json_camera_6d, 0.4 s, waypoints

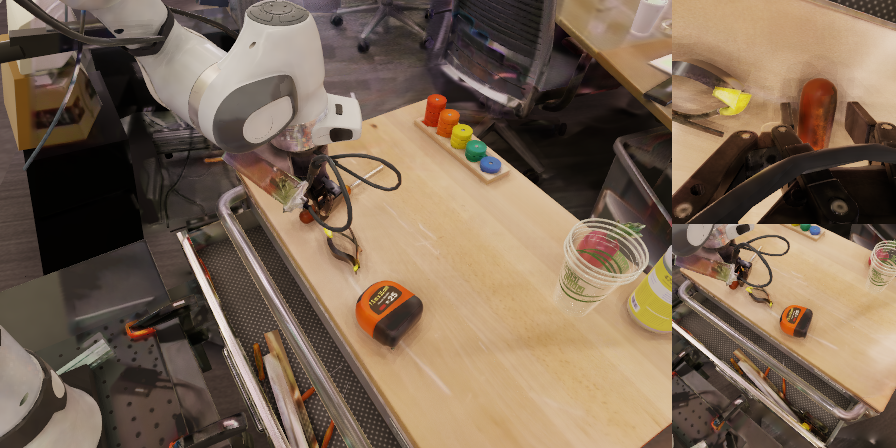R -38 -26 799, 8 61 79, -72 -52 47, 43. Camera 595, 0 -67 -74
{"arm": {"position": [-0.038, -0.026, 0.799], "rotation": [-0.694, 0.600, -0.399, -0.716, -0.516, 0.470], "gripper": 0.043}}

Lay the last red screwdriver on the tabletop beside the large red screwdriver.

{"arm": {"position": [-0.057, -0.055, 0.754], "rotation": [-0.711, 0.575, -0.404, -0.701, -0.539, 0.467], "gripper": 0.043}}
